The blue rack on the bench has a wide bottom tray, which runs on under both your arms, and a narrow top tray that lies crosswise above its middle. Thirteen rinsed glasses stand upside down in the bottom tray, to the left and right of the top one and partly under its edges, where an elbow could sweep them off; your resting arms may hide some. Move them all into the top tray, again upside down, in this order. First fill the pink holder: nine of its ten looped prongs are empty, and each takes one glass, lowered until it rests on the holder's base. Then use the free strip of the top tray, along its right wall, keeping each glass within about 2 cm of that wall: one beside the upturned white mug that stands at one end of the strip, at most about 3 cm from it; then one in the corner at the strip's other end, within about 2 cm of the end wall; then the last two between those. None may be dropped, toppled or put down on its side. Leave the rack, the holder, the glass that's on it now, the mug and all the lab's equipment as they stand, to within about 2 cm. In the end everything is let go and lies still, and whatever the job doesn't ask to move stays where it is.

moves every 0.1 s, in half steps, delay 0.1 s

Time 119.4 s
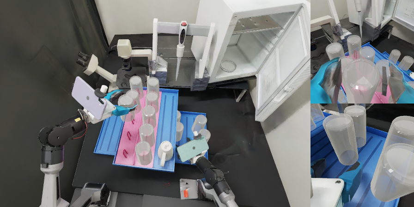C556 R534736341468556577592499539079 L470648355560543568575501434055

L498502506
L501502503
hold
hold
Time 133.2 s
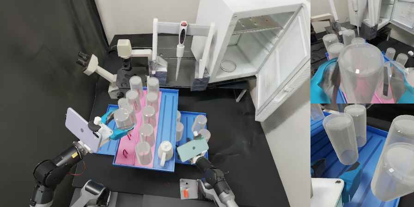C556 R534737341468556576592499539079 L469653336559534574578500438059

L497508495501500498490
L496514488501500496490
L492526479505498491490
L489530471509498486490
L492544480508498488490
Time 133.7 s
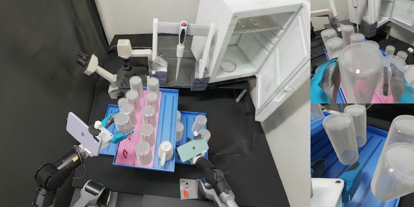C556 R534737341468556576592499539079 L468659332559532574579499438059

L494554492505498491490
L496554501504498493490
L496554505
L497542503
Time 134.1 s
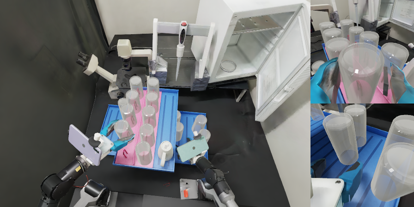C556 R534737341468556576592499539079 L467670330559529575579497439059

L497534503
L499524502
L499522502501500498490
L499512502500500500515
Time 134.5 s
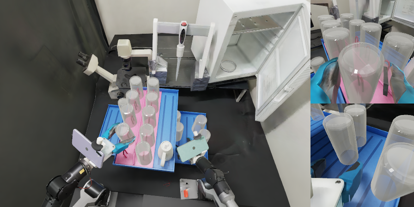C556 R534737341468556576592499539079 L467675331559528576579497439059

L499508502500500500515
L499508502499500502513
L499514502
L500518500
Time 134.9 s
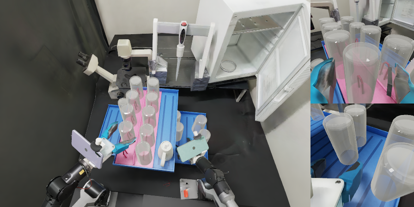C556 R534737341468556576592499539079 L467674331559525576579497439073

L500518500
L500518500
L500516500
L500512500
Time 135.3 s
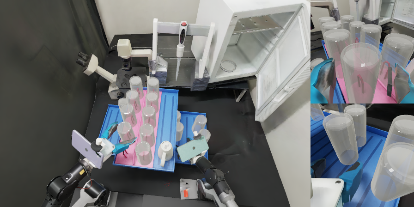C556 R534737341468556576592499539079 L467675331559526576579497439073

L489504490
L479498480497496501500
L459482472497490495500
L447460463497484489500
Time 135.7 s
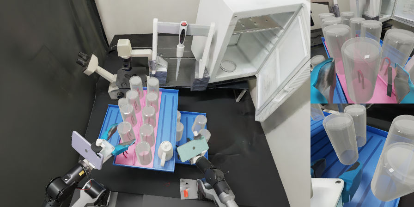C556 R534737341468556576592499539079 L464676329558528576580497440073

L442442472497476478505
L442436483495472471505
L449438500493470464512
L451442515494468462510
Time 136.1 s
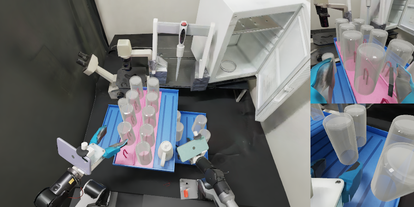C556 R534737341468556576592499539079 L456667325551523583586484452082

L444452541496464467509
L441456558499462472505
L439466583503460486500
L437478599505460497500
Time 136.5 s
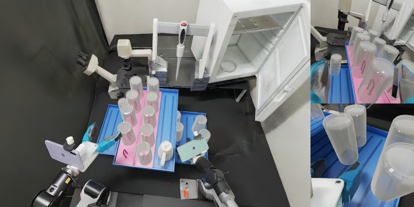C556 R534737341468556576592499539079 L447662332536519591590469471091

L441498613506464515500
L445518621504470527500
L455538624502476532500
L462546622499480534500
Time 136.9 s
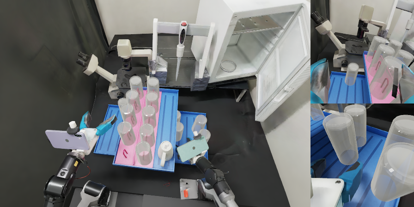C556 R534737341468556576592499539079 L438665351517520597597479488091

L470556627497486533500
L476564635497490528500
L486580639497496520500
L494592637497502516500
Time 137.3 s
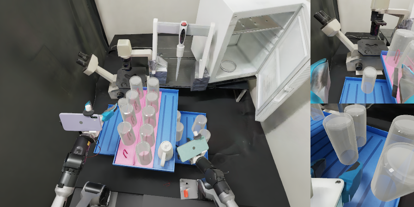C556 R534737341468556576592499539079 L435676372506525597600496494091

L504600609501512511500
L509602581502522507500
L513592542503530505500
L523584518499536504500
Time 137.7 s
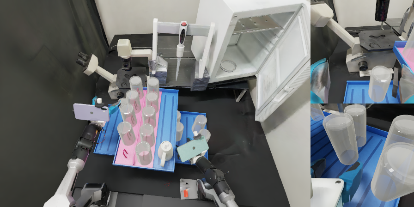C556 R534737341468556576592499539079 L434695388512527595599502487091

L530566499497534503500
L523548495499526504500
L509524497499514502500
L502510501500506500500
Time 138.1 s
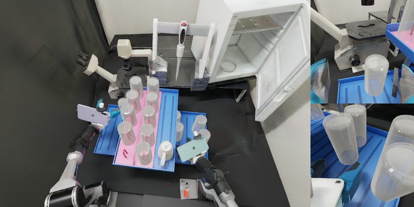C556 R534737341468556576592499539079 L438704387527529592596503471091

L495504503
L492502504
L491502503
L491502503
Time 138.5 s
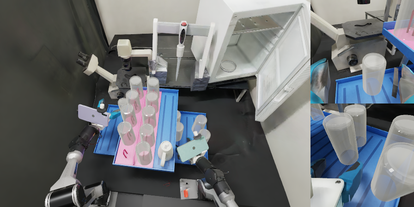C556 R534737341468556576592499539079 L439704387528529591595504470091

L492500504
L497500503
hold
L499496502
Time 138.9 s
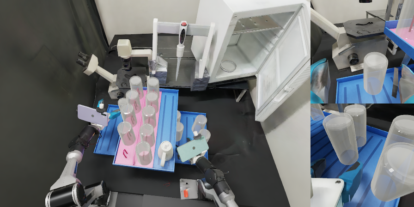C556 R534737341468556576592499539079 L438705387528530591595503470091

L499496502
L499496502
L499496502
L499496502
L499496502
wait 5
R497488503499498502506 L506510502499506502500
R492474504497498501506 L512520502498512506500
R491444509497490497512 L527540507496526505500
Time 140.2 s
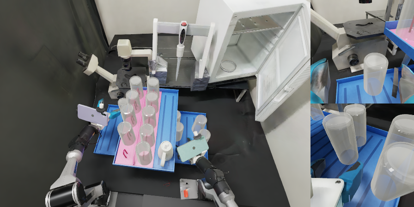C556 R534736341468557576592500539084 L438705388529530591595503469091

R489418515499484491510 L544558508494538506500
R501408517504474476505 L557560519494542500500
R508408513508468465500 L565552526494540494500
R526414511510470457500 L557532532496528494500
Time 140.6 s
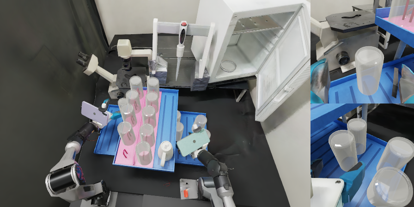C556 R535723344467560573588490547093 L445714392547533582587501450091

R543418510509478454500 L548518533499518497500
R567432514504502468500 L538508525500510500500
R582438519502522482500 L532502519500508500500
R584458526499542504500 L517500512500504500460
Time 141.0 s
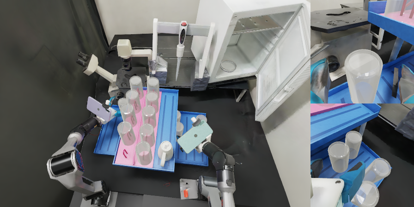C556 R543710347476562574582472550093 L451716397553532578583499444091

R582470532498552518500 L509502505500500500460
R574486537500552525500 L506506500498500499460
R570490544504552527500 L505506497497500501460
R556492542508540521500 L505506497497500501460
